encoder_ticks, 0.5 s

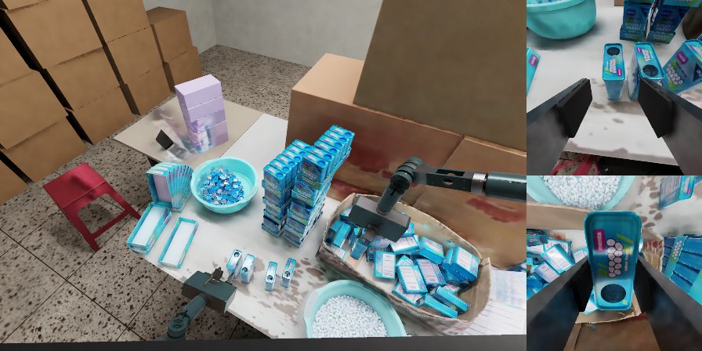R joints -21 58 -13 -72 80 62 -102, 502 -341 289, -1 2 -100, 54 84 1, 33. L joints -76 -85 139 -68 77 25 -87, 448 138 124, 71 -30 -64, -39 -92 0, 47. Torso joints 305. Base. Camera 106 -1 1044, 67 -1 -75, -1 -100 0
1810,2709,1905,1226,2956,2755,882,33,1181,1081,3632,1273,2919,2338,1059,47,305,0,0,2048

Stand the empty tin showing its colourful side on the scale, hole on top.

1827,2691,1898,1188,2952,2767,908,29,1181,1081,3632,1273,2919,2338,1059,46,305,0,0,2048
